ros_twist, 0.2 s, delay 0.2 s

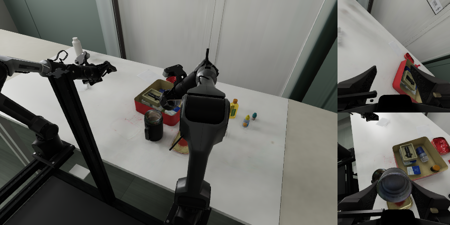R 304 -86 190, 11 60 -79, 93 -35 -14, 77. L 354 271 184, 86 -3 -51, 32 -74 59, 89. Camera -285 -358 703, 67 32 -67, 43 -90 0

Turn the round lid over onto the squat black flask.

right_twist: {linear: {x: 0.010, y: 0.097, z: 0.074}, angular: {x: 0.55, y: -0.13, z: 0.10}}
right_gripper: {position: 0.036}
left_twist: {linear: {x: -0.058, y: -0.184, z: 0.031}, angular: {x: -1.06, y: -0.23, z: -0.19}}
left_gripper: {position: 0.100}
